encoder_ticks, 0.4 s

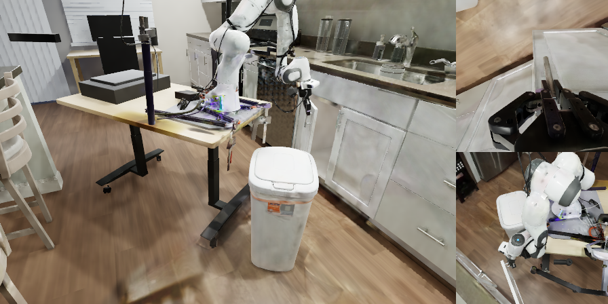R joints 67 41 -10 -134 15 189 18, 340 412 -246, 24 13 -96, -47 88 0, 14. Camera 689 -1147 314, -45 75 -49, 86 52 0
2805,2518,1935,524,2224,4200,2248,14

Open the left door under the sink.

2902,2472,1922,438,2309,4176,2338,0
